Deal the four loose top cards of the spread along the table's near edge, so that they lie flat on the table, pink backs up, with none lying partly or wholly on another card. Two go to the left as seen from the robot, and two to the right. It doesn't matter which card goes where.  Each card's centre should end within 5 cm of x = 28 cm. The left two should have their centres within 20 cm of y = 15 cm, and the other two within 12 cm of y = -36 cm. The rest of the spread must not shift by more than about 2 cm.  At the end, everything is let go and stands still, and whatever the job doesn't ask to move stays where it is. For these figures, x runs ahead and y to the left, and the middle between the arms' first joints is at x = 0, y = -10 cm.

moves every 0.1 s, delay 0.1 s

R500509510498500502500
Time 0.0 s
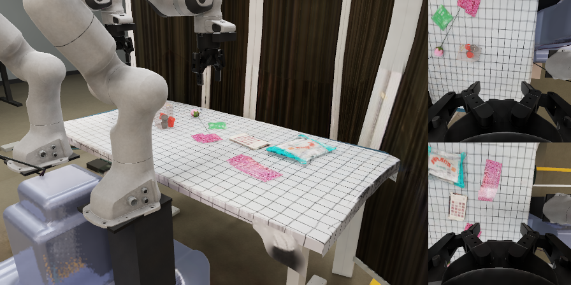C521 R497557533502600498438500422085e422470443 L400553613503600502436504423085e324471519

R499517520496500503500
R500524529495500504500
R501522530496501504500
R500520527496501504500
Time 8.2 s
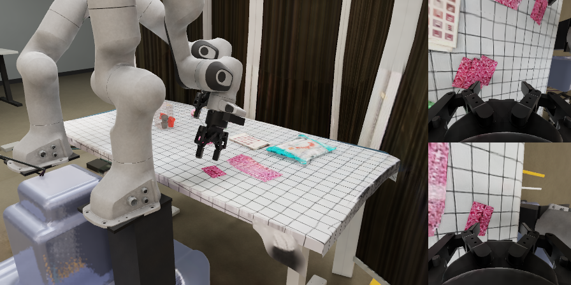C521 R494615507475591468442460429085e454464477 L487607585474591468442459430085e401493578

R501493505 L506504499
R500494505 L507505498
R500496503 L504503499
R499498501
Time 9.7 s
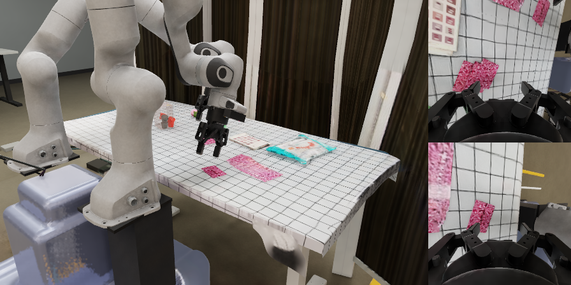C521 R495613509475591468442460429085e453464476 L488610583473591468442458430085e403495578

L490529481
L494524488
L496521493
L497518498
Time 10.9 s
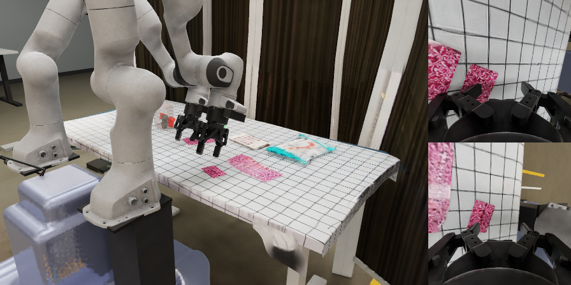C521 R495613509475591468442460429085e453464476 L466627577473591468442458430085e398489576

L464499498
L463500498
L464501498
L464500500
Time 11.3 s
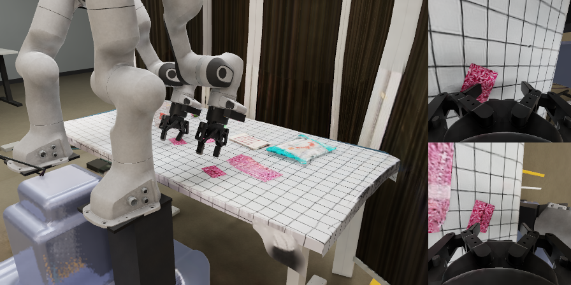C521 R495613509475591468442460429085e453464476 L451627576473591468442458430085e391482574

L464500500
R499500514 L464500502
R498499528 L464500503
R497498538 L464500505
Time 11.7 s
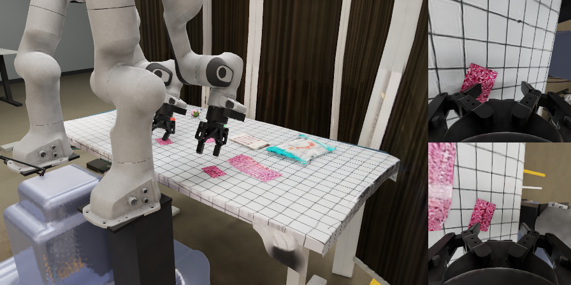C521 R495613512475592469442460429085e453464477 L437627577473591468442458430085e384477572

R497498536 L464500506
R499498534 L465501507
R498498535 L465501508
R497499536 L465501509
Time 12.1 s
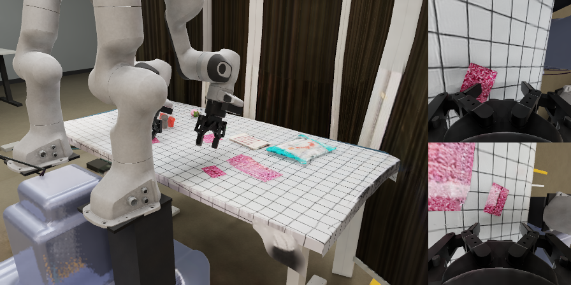C521 R493612527475592469442460429085e456466484 L422627580473591468442458430085e378473571

R497499536 L465500510
R498498535 L465500510
R498498535 L465500510
R498498535 L465500510
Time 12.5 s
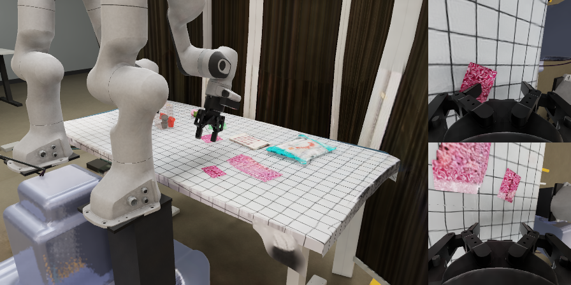C521 R492611542475592469442460429085e460468492 L408627584474591468442458430085e372470569

R498499535 L464500510
R498499535 L464501510
R497498536 L464501509
R497498536 L467501509
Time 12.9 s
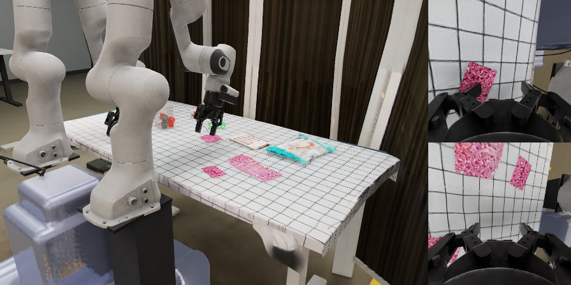C521 R491610557475592469442460429085e462471499 L394627589474591468442458430085e367468568

R497498535 L470500508
R498499535 L481494505
R498499535 L490488502
R499499521 L498490500
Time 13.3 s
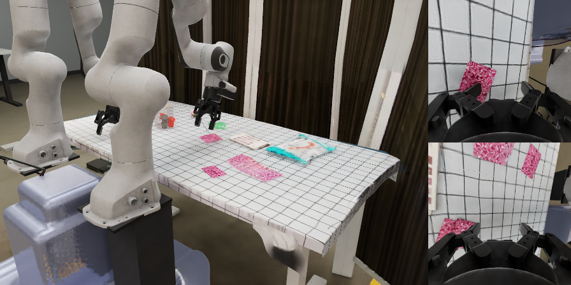C521 R490609571475592469442460429085e465475506 L384625592474591468442459430085e362467567

R499499517 L501488500
R499499517 L503487501
R498499522 L504483501
R498500518 L505485502
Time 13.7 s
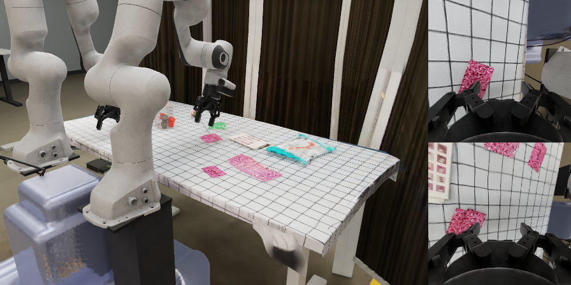C521 R490609580475592469442460429085e466478510 L385620593474591468442459430085e359465562

R500500513 L505490501
R500499511 L505492502
R499500509 L504492501
R499500505 L502496500
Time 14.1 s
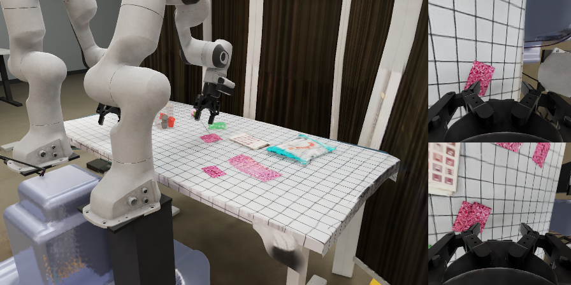C521 R489609585475592469442460429085e467481513 L387616594474591468442459430085e357464559

R500500504 L502496500
R500500506 L503496500
R499500508 L504494501
R499501508 L504493500
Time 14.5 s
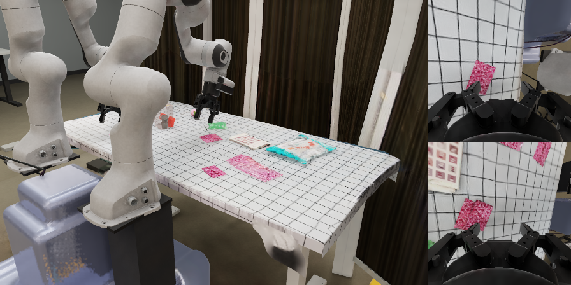C521 R489608587475592469442460429085e468482514 L388614595474591468442459430085e356464558

R500501505 L502496499
R500500502 L501499499
hold
hold
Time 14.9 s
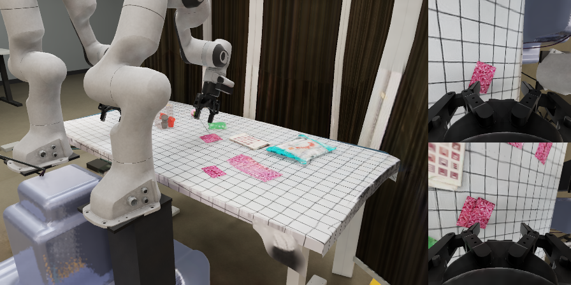C521 R489608589475592469442460429085e468483516 L389612595474591468442459430085e356464557

hold
R500506497
R500513494
R499525489
R499532487
R499530489
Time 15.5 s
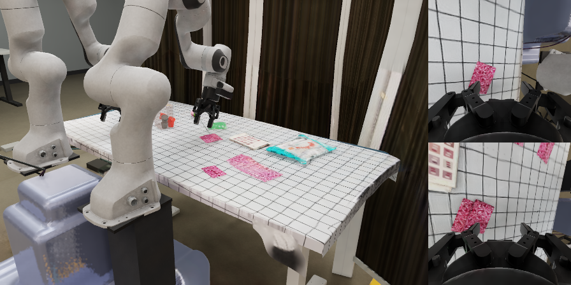C521 R488615586475591468442459429085e469484517 L389613595474591468442459430085e356464557

R500526494
R500520497
R500519497
R497512488
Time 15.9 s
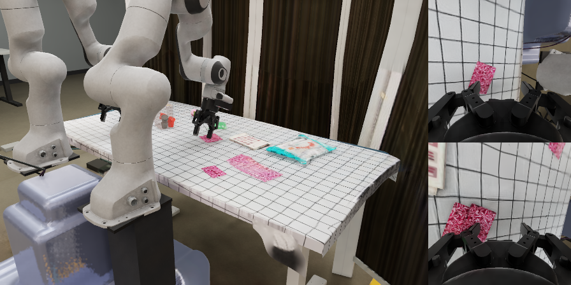C521 R488625583475591468442459429085e470487519 L389613595474591468442459430085e356464557

R494507479
R491501470 L503499498
R489498467 L506499497
R488501465 L518498491
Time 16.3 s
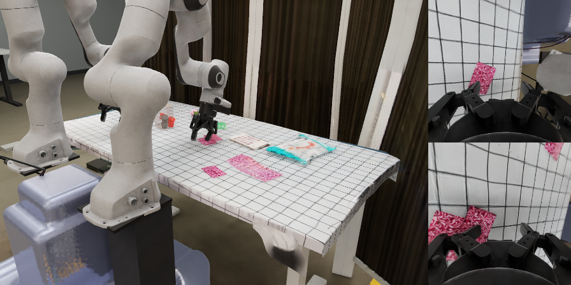C521 R485627574475591468442459429085e469484516 L389613595474591468442459430085e356464557

R488502466 L529497487
R488502466 L535497484
R488501466 L533497486
R488501466 L531497487
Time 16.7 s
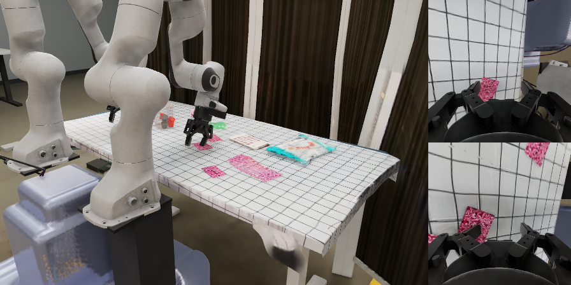C521 R480627560475591468442459429085e466478509 L401612590474591468442459430085e359465557

R488501466 L532497486
R488500466 L533497485
R488500467 L532497485
R488501467 L532497487
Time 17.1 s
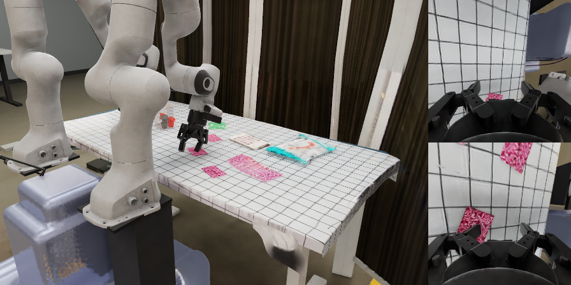C521 R476627546475591468442459429085e462473503 L414611584474591468442459430085e364466558

R488501466 L532497487
R488501466 L533497490
R489500467 L534497491
R490500470 L535498494
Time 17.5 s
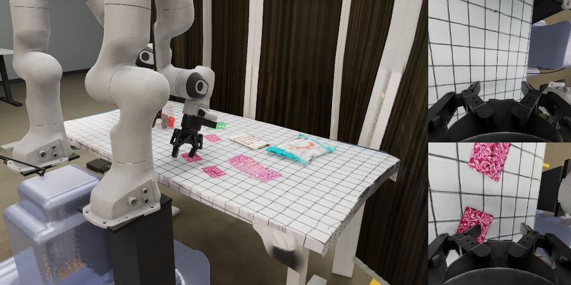C521 R471627532475591468442459429085e458469496 L428610579475591468442459430085e369468561

R491500473 L535498496
R495493484 L534498500500500500500
R498486493 L534498503
R507480496 L534498505
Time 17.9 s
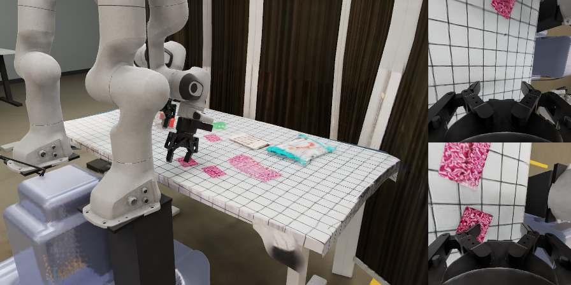C521 R468625523475592468442460429085e454467489 L443609577476591468441460430085e376471565

R513478493 L534499507
R524481489 L534499509
R528483487 L533499511
R530485487 L533499511
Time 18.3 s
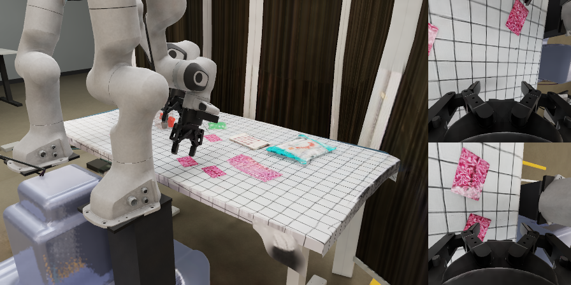C521 R475617520475592469442460429085e450464480 L457609580476591468441460430085e384476570

R530485487 L533499511
R528485489 L533499511
R527485489 L533499512
R523487490 L533499512
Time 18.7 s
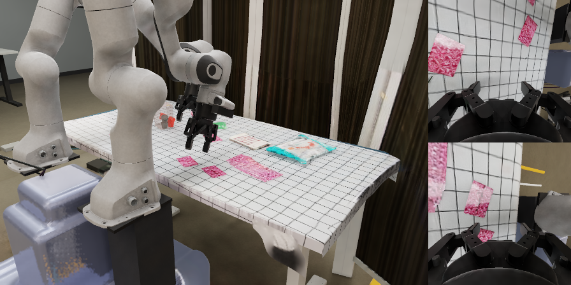C521 R487611515475592469442460429085e449464476 L471609584476591467441459430085e392483575

R520489491 L533499511
R510495495 L520499507
R507496497 L516499506
R507496497 L516499507
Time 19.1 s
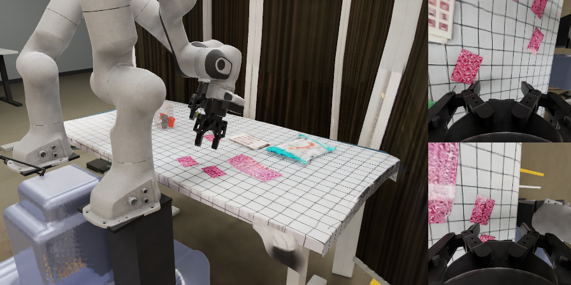C521 R493607513475592469442460429085e449463474 L483608587475591467442459430085e399491578

R509495496 L520499508
R505497497 L516501506
L512500505
L510499505
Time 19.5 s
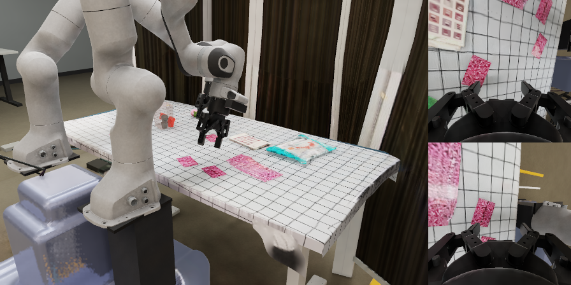C521 R496606512475592469442460429085e449463473 L490609590475591467442459430085e403496579

L508499504
L504500502
L503499502
L504499503
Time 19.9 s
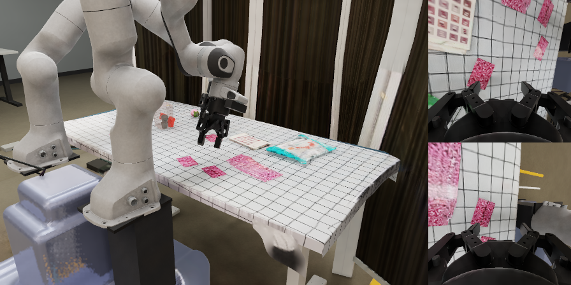C521 R496606512475591468442460429085e449463473 L493608590475591467442459430085e405499580

L507500504
L507501503
L504500502
L501499502
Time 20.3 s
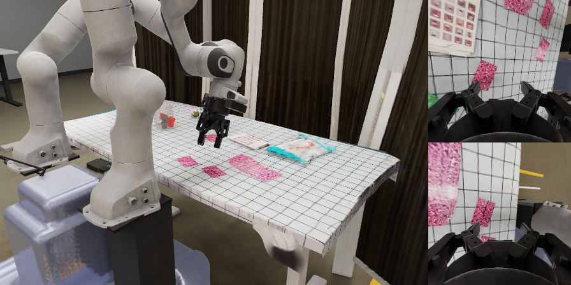C521 R496606512475591468442460429085e449463473 L495609591475591467442459430085e406501580

L499499502
hold
hold
hold
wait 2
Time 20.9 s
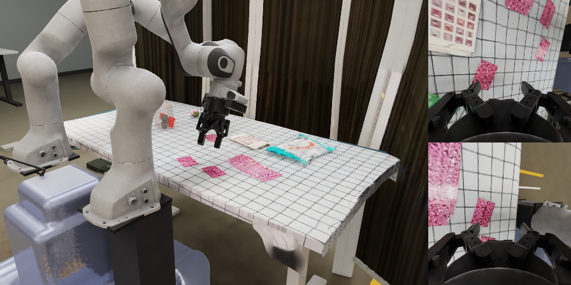C521 R496606512475591468442460429085e449463473 L495608592475591468442459430085e407501580

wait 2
L499502499
L499505497
L497517492
L496528488
L496533488
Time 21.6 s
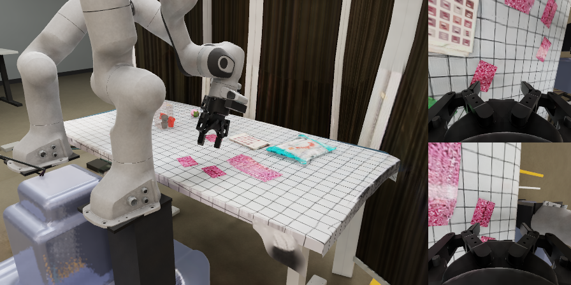C521 R496606512475591468442460429085e449463473 L494612590474591468442459430085e407502580

L497529492
L499521497
L499519498
L492512496
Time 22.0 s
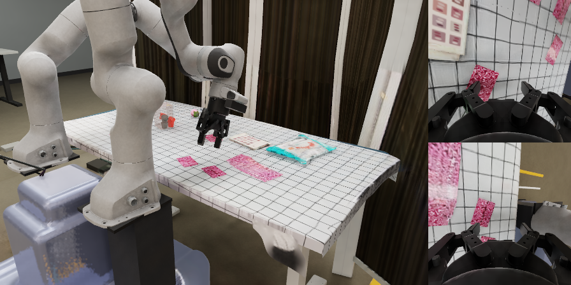C521 R496606512475591468442460429085e449463473 L493623586474591468442459430085e409504580

L485507492
L474503488
L469500486
L465500484
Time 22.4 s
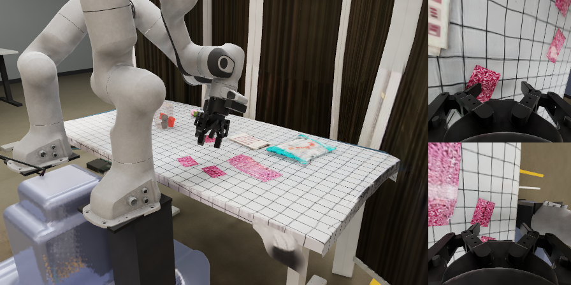C521 R496606512475591468442460429085e449463473 L486626583474591469442459430085e407500579

L466501483
L467501484
L467501486
L465501488
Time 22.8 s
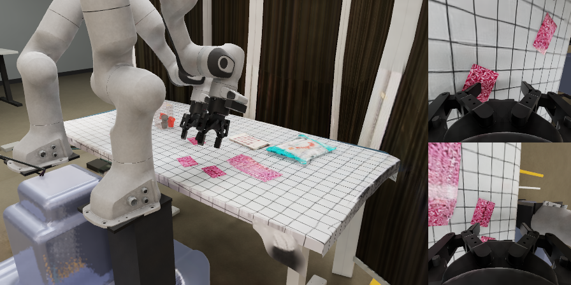C521 R496606512475591468442460429085e449463473 L472626577474591468442459430085e400491576

L464501489
L464501491
L465500492
L465500494
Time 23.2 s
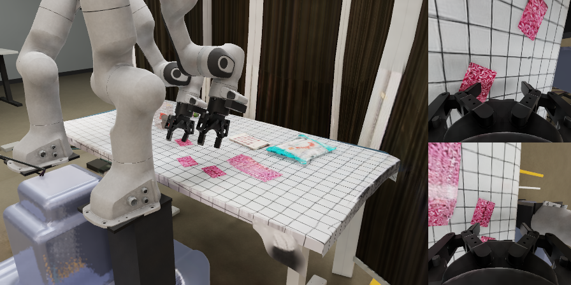C521 R496606512475591468442460429085e449463473 L458626573474591468442459430085e393483573

L464501495
L464501497
L463501497
L464500498
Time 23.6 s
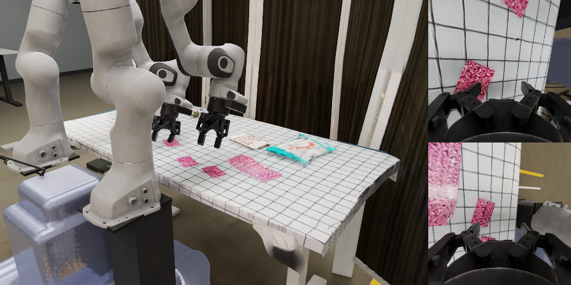C521 R496606512475591468442460429085e449463473 L443626572474591468442459430085e386478571

L464500498
L464501498
L464501498
L464501498
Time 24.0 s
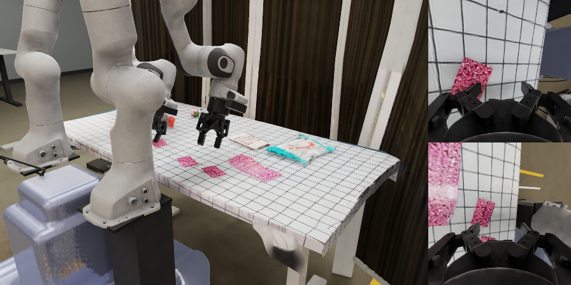C521 R496606512475591468442460429085e449463473 L428626571474591468442459430085e379473568

L464500498
L463500498
L463500498
L470500499
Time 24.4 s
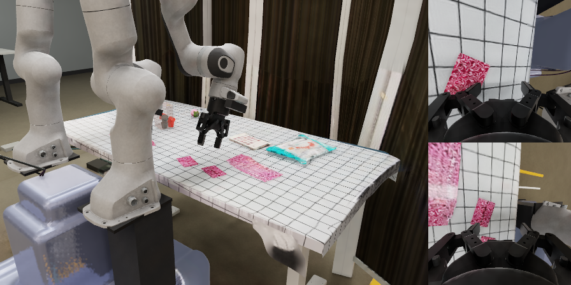C521 R496606512475591468442460429085e449463473 L414626571474591468442459430085e373469564

L476499499
L488490500
L496483500
L506475504
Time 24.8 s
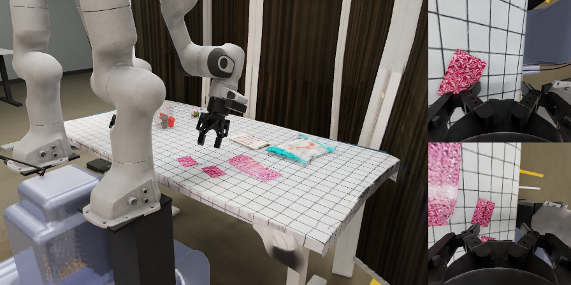C521 R496606512475591468442460429085e449463473 L406623571475591468442459430085e367467560

L510473506
L515473508
L516473510
L516475511
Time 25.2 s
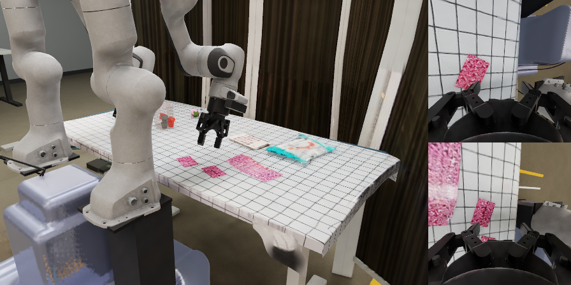C521 R496606512475591468442460429085e449463473 L411612573475591468441460430085e361465553

L514478510
L506488505
L500497501
L497502500
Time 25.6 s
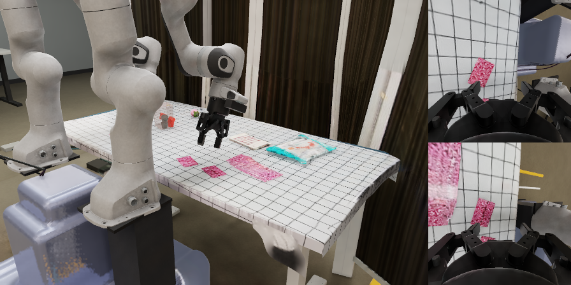C521 R496606512475591468442460429085e449463473 L416605576475591468442459430085e359464552

hold
hold
hold
hold
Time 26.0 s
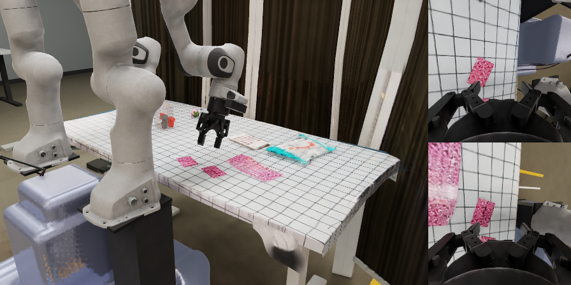C521 R496606512475591468442460429085e449463473 L416605577475591468442459430085e359464552

hold
hold
hold
hold
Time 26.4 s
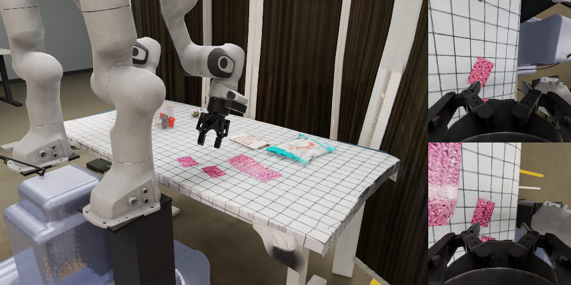C521 R496606512475591468442460429085e449463473 L416605577475591468442459430085e359464552

hold
hold
hold
hold
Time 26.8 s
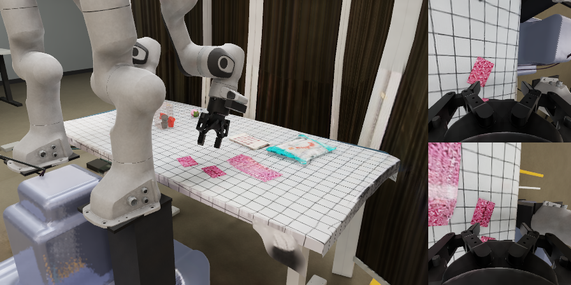C521 R496606512475591468442460429085e449463473 L416605577475591468442459430085e359464552

hold
hold
hold
hold
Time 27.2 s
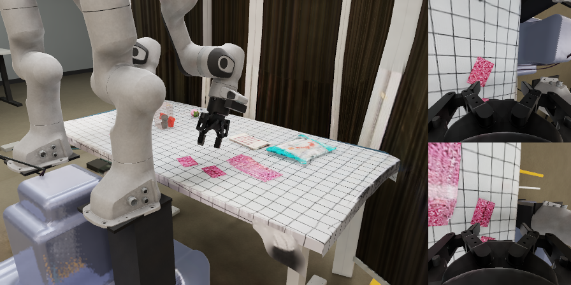C521 R496606512475591468442460429085e449463473 L416605577475591468442459430085e359464552

done
